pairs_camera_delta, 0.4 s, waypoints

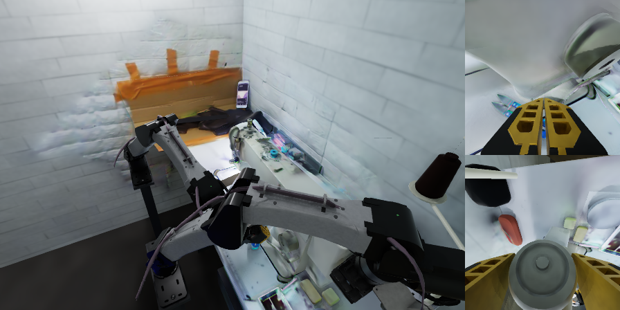R 284 253 520, 27 49 83, -83 56 -6, 78. L 101 237 720, 82 43 37, 3 61 -79, 0. Camera 680, 0 -80 -60

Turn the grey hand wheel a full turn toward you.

R: position x=+1 y=+0 z=+0 rotation rx=-0.2 ry=+0.0 rz=-0.1 grip=-10 | L: position x=-2 y=+5 z=+1 rotation rx=-0.3 ry=+0.0 rz=+1.2
